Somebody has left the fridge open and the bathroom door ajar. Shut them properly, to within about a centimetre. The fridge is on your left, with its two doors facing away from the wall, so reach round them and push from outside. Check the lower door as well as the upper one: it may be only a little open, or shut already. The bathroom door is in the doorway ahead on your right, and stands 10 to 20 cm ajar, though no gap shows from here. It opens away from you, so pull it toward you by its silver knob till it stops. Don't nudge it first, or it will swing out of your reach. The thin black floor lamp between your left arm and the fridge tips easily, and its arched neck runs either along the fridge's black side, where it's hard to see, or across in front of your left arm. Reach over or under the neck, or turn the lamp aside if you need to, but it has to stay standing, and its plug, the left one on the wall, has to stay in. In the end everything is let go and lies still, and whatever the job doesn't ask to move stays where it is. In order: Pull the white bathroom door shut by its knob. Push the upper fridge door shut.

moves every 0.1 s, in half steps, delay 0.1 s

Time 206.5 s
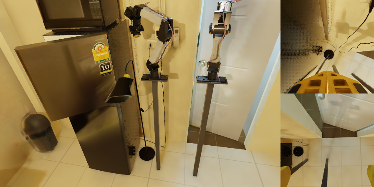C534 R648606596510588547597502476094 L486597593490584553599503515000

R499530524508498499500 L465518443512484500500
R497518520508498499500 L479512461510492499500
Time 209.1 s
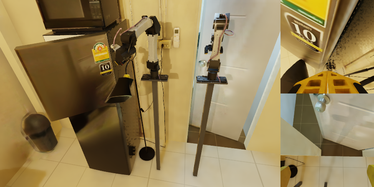C534 R654660626511579561598501480094 L451616519439560552557487581000

R496530546516496500500 L452486464528488506500
R497534550516496500500 L444486466532488502500
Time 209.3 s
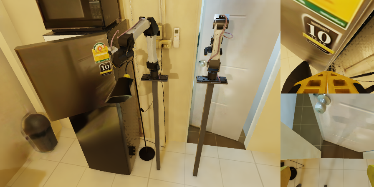C534 R654664628511577562598501481094 L448617515438557553555485582000

R499548556516496500500 L429490456536486501500
R496538544512496502500 L445490471532488502500
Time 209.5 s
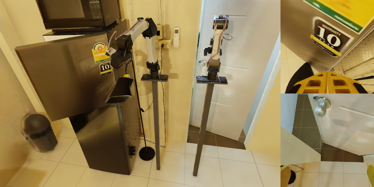C534 R655667631511576564598501481094 L444617510436555553553481583000

R497528550516496500500 L442490484532490500500
R502520563520496499500 L431486489534492498500
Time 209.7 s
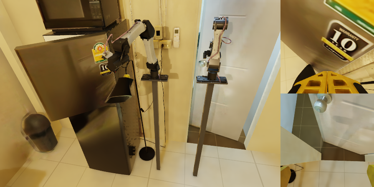C534 R655673632511576564598502482094 L439618506435553554550476583000

R503532571520496499500 L413490485537492497500
R497526554516496500500 L435492489533492498500
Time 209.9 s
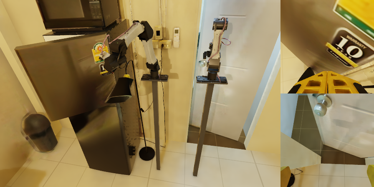C534 R656676635511574566598501482094 L434618504435552556549472583000

R495524552516496500500 L435494502535492494500
R499522556518496498500 L429490507537492495500
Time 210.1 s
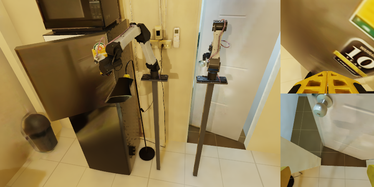C534 R656680638511573567598502482094 L429620503435550557547467582000

R499534566518496498500 L408490508539494493500
R497526550514496500500 L430494511535496494500
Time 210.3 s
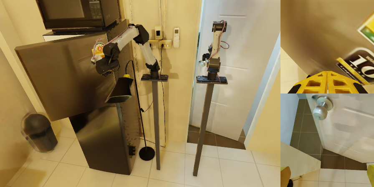C534 R656683641511571570598501483094 L423620502435548559545462581000

R495528550516496500500 L435494522537496493500
R496528558518494500500 L433492532539498491500
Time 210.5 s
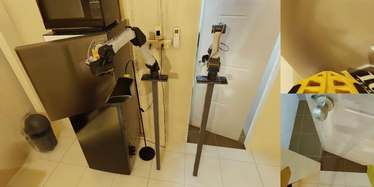C534 R657687644511570571599501483094 L417621503436546561544456579000

R498530560518494500500 L433490532538498491500
R494540562518494500500 L454490528531500494500
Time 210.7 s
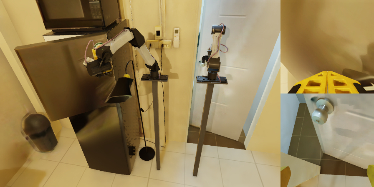C534 R658690647511568573599501484094 L412621504436544563542451576000

R494544564518494500500 L479490519525498495500
R493544572520494499500 L495486509518498498500
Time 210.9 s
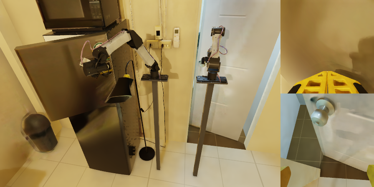C534 R658694651511566575599501485094 L408622507438543566541446574000

R491544569520494499500 L497486506516498502500
R491536565520494499500 L497486506514500502500
